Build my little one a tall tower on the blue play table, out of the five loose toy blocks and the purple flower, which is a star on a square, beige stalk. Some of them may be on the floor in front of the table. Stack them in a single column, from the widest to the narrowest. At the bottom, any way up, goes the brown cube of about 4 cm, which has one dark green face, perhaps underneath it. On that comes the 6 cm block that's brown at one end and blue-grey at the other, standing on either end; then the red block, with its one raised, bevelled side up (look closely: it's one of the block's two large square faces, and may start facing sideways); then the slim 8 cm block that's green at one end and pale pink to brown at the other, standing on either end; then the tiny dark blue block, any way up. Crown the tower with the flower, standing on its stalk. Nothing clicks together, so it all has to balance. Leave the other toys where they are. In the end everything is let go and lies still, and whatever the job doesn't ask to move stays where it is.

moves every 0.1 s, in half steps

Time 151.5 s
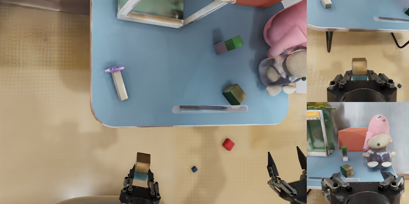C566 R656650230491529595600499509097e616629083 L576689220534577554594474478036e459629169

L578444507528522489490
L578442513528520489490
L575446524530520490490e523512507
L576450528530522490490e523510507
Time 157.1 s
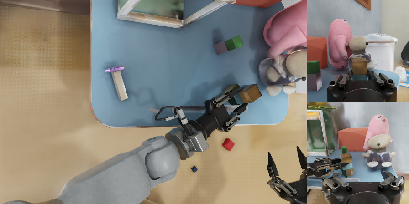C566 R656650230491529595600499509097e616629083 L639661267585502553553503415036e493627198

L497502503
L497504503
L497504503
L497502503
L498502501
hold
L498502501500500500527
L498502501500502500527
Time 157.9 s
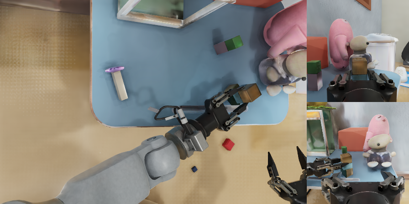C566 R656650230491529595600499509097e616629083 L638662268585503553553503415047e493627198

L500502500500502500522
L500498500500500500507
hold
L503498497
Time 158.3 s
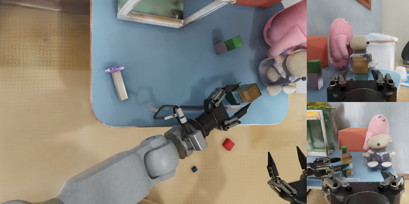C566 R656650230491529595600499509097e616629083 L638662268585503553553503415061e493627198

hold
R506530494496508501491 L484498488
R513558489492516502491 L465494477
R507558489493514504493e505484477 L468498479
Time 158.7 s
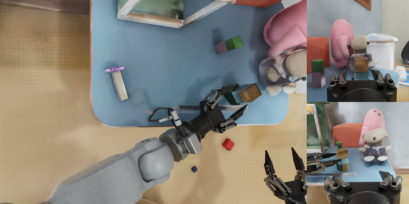C566 R658656229498531595600500502089e613629082 L634662266585503553553503415061e488626197

R505556490493514504489e519478473 L467492471
R506568487488514502490 L459484465499500503500
R506574487489516504493 L450484461497498505500
R510574486489518504489e501492491 L454468456496498506500
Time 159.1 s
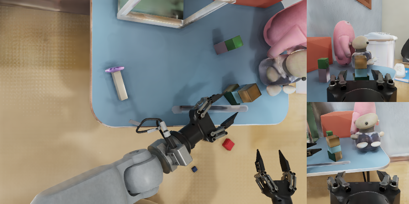C566 R661669227509538592599501490078e613627079 L625660260584506554554504416061e478625195

R510574486490520503490e513490489 L455462451494498506500e435492473
R506576486489518504493 L453456452492498507500e436490470
R499548492493510504500 L474468471
R504546492495510504490e520496498 L473462475495498504500
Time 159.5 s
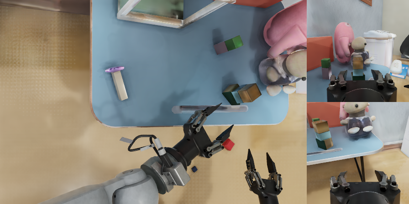C566 R663680224518543589598503478069e614627079 L617654253582513555555503417061e467623191

R512558490492516502490e527496498 L461464469493498511500
R506578486488516502493 L453452458493498511500
R499548492492508502500 L476462472e469492483
R504548492492510502500e520502504 L474464471495498504500e472494479
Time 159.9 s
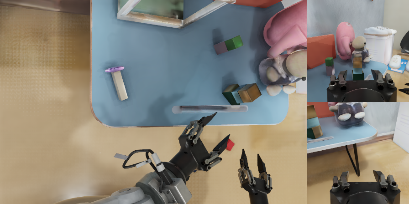C566 R665691222526548584595502469061e615627080 L609648247580521556556503417061e458619189

R513560489492516502500e526504509 L458466467492496509500
R506574487490518503500 L454452460493496511500
R508576487489518504500 L463456462494498508500
R508576487489518504500e510514524 L468460466496500506500
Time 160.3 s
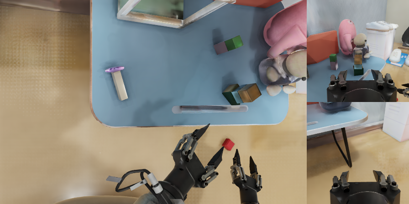C566 R668704220536554576590501456061e616630083 L601642241577530556558503419061e452616186

R510576486489520504500e522512522 L468468472496498508500
R508576487489516504500 L482478483e487498485
R507566489490514503500 L497488490e496504489
R508558487492514502500
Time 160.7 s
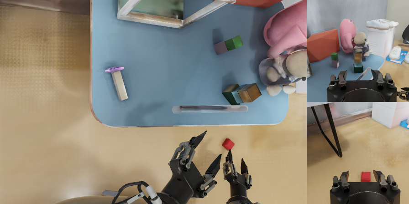C566 R671718217544559567584500446061e618633088 L597639238576533557559504419061e449614184

R503548491494512502500e525506519
R500528494496506501500e542498507
R499520498496502499500
R504520499498504501500
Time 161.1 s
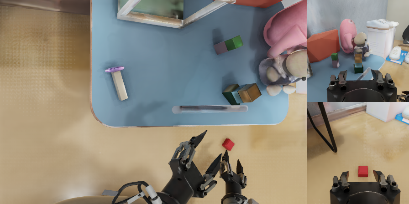C566 R672723216547561563581499441061e622634091 L597639238576533557559504419061e449614184

R501524497498506501500e521502512
R501522496496506501500e528500510
R499516498
R502512499
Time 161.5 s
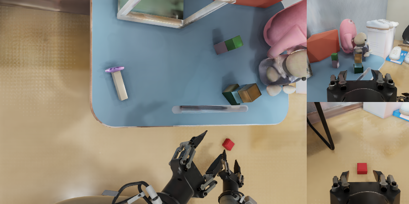C566 R672727215549563561579498438061e625634093 L597639238576533557559504419061e449614184

R501514497498502501500
R502512499e521500508
R500510500498504501500e526498509
R501508497
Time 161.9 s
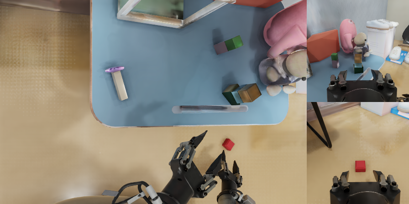C566 R673729215550564559577498437061e627634094 L597639238576533557559504419061e449614184

R498504501
hold
hold
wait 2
R514518517
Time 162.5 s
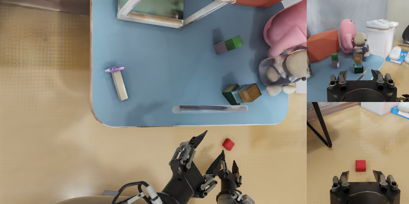C566 R673730215550564559577498437061e628634095 L597639238576533557559504419061e449614184

R526536534
R530538535
R524536524
R518528515e521506533
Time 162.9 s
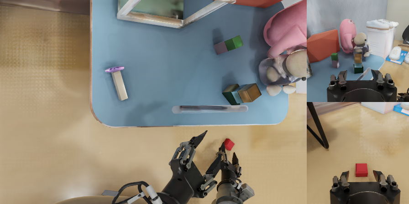C566 R678736222550563559577498437061e630637104 L597639238576533557559504419061e449614184

R515522514e521504527
R512518513497500499486
R510516512498500501486
R504508507500500500464
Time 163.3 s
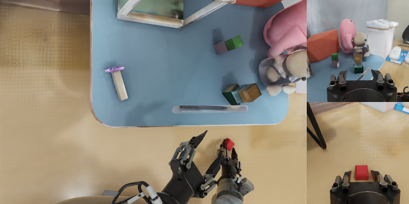C566 R680739224550564559577498436045e632638108 L597639238576533557559504419061e449614184

R500504500500500500471
R497502499500500500480
R497502499500500500490
R497502499500500500490
R497502499500500500490
R497478499
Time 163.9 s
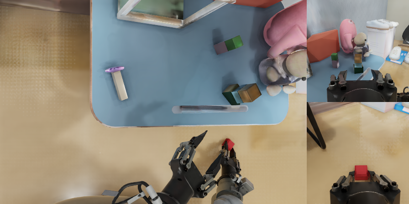C566 R680739224550564558577497436031e633638107 L597639238576533557559504419061e449614184

R497456499
R496424506502494499490
R494406508502488499490e535470451
R485390507502480499490
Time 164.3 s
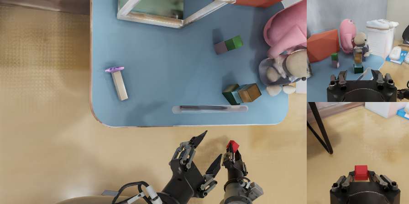C566 R677726223546565561581498441031e636634100 L597639238576533557559504419061e449614184

R480380509504476499490
R474374510504474499490
R472376511503472497490
R471374515503470497490
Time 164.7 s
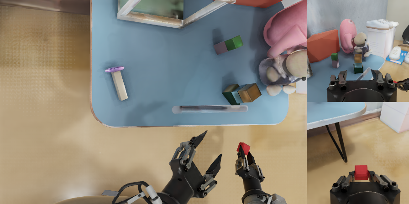C566 R671704224534565568590498457031e646624089 L597639238576533557559504419061e449614184

R471378514502470499490e550446467
R469376520504470499490e555444476
R469378522503470497490
R465382528503466497490
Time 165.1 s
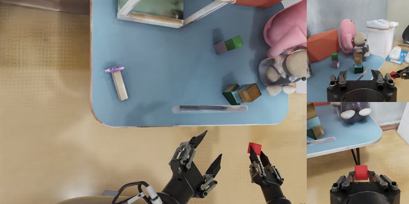C566 R663682227518565574597499478031e658612085 L597639238576533557559504419061e449614184

R462382533503464497490
R463388541503464497490e594422533
R459392549503462497490e602414551
R458404560501460496490
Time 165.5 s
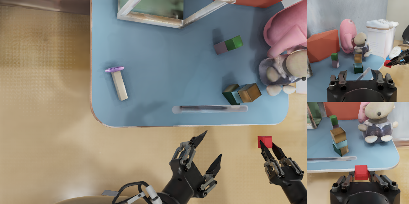C566 R654662235498564577600499504031e674598092 L597639238576533557559504419061e449614184

R458414566501460496490
R465436568503466497490e577428589
R471460562501472497490e569424591
R475476552496474495490
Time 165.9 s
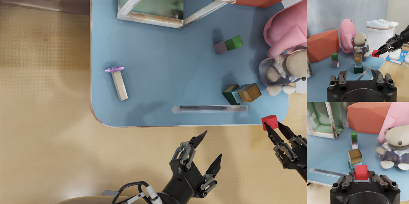C566 R647650248480563575596499526031e687587108 L597639238576533557559504419061e449614184

R475480552499474496490
R472482555499474498490e517496572
R476488550497478499490e511504568
R488496529497488499490
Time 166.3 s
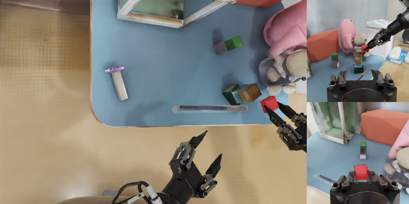C566 R642645259469563571591497542031e691586121 L597639238576533557559504419061e449614184

R488504523498490501490
R481502527498488501490e501508537
R485498532500488500490e503502541
R486504521500490500490
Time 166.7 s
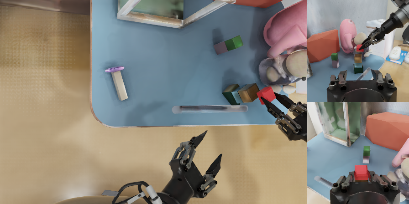C566 R639645264464564568587497549031e691588128 L597639238576533557559504419061e449614184

R494506513
R494508508499496503490
R497512505e506486513
R498514507e506482513
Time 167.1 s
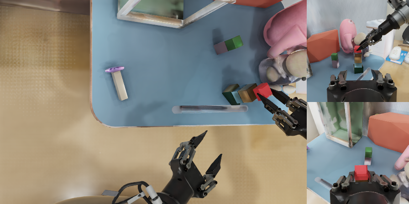C566 R637646266461563567586498551031e691588131 L597639238576533557559504419061e449614184

R503520501
R501518502499498498490
R499512504
R497504503
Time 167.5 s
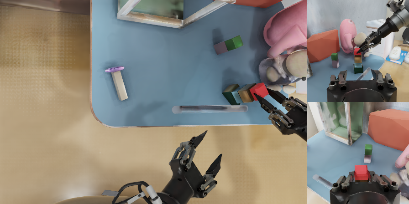C566 R637649267461564566585498552031e691588132 L597639238576533557559504419061e449614184

Re503490503
Re505488503
R504500499
hold
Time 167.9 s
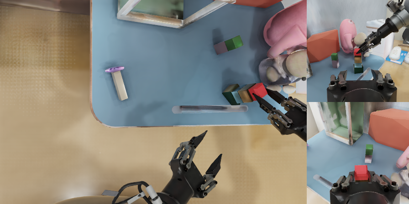C566 R637649267461564566585498552031e691587133 L597639238576533557559504419061e449614184

hold
hold
R503502501
R503506501
R504508499
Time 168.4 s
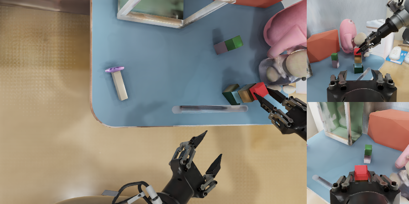C566 R638649267461564567585497552031e691586133 L597639238576533557559504419061e449614184

R501512497
R499512496500500500490e505486503
R499512496e505484503
R503512495
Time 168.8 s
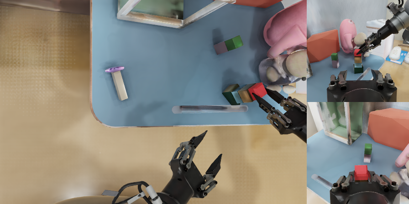C566 R638651267461563567585497552031e692585133 L597639238576533557559504419061e449614184

R499510498
R500504500
hold
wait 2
R499502498500500500529
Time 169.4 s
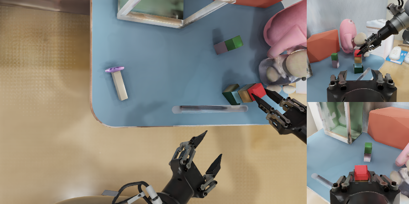C566 R638652267461563567585497552034e692585133 L597639238576533557559504419061e449614184

R499502498500500500529
R499502498500500500523
R500502500500500500507
hold
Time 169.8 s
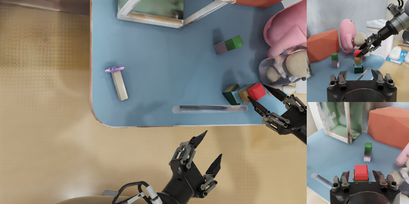C566 R638652267461563567585497552059e692584133 L597639238576533557559504419061e449614184

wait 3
R510482484
R521466466
R523444486496504495500
R516432512492506494500
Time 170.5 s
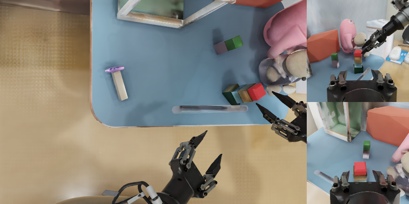C566 R641646263464567565586498550059e693580131 L597639238576533557559504419061e449614184

R492450547494506496500
R479488566494506496500
R466512572493506498500e493498595
R476514543493504498500
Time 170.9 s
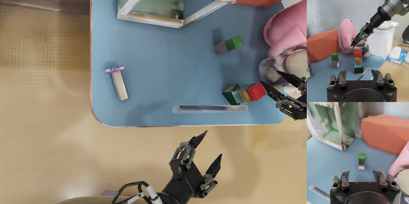C566 R638641275469569565589497546059e692582144 L597639238576533557559504419061e449614184

R484538530491504497500
R484546536491504497500
R480540544492502496500
R484536535494502496500
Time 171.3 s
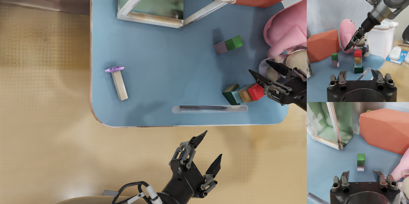C566 R635648283472573562590497544059e690580154 L597639238576533557559504419061e449614184

R492522520
R492518513497502499500
R495516516e495482529
R493518517497502499500e495478531
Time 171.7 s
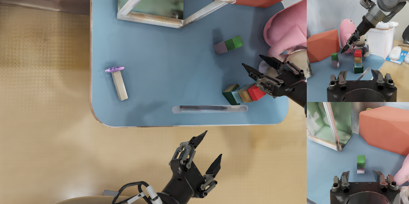C566 R633651286473574562591497542059e689579160 L597639238576533557559504419061e449614184

R497520511
R496518508
R495510512498502501500
R497510511e495478525
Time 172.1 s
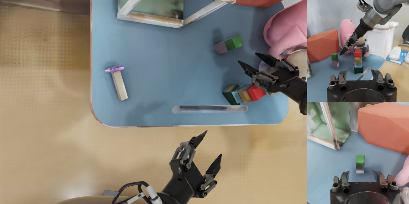C566 R633654288474575561591498541059e688578164 L597639238576533557559504419061e449614184

R495510512e496472527
R502512506497500497500
R500512500
hold
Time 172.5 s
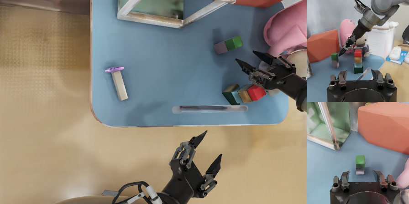C566 R632656290475576560591498541059e687575167 L597639238576533557559504419061e449614184

hold
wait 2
R492520515
R484542530
R481550531
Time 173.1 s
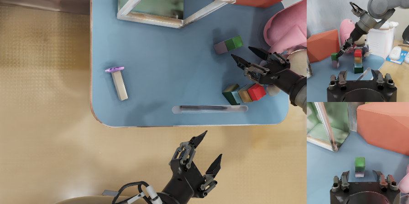C566 R631660294475576560591497541059e685577171 L597639238576533557559504419061e449614184

R483544526e477500541
R488532523e482490535
R492528515
R493524511499498498482
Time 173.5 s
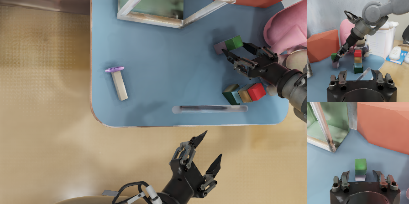C566 R629666298475576560591497541057e681577177 L597639238576533557559504419061e449614184

R491518511500498500482
R496512506498498501461
R498506501498500501471e498490507
R500500500500500500481e501490504
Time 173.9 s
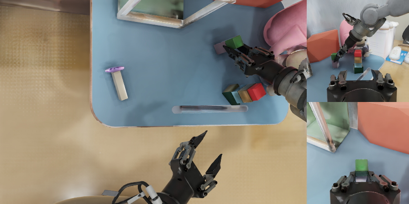C566 R628668299475576559591498542027e680577179 L597639238576533557559504419061e449614184

R500500500502500499489
R497502499500500500489
R499502496500500500489
R500476500
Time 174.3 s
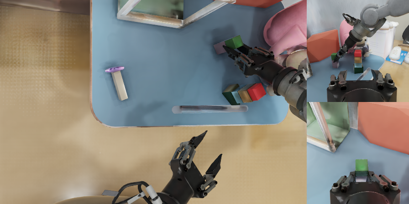C566 R628668299475577559591497542027e681576178 L597639238576533557559504419061e449614184

R500456500
R504426492503496501490
R508414479503492501490e527446472
R517406461500488500490e535436457
